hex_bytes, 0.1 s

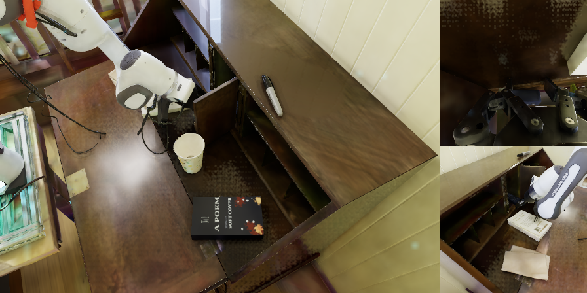R -23 775 652, 65 75 9, -13 -1 99, 59. Camera 778, 0 84 55, 100 0 0

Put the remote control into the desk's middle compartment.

7EB7F07FF8017F7805CBB
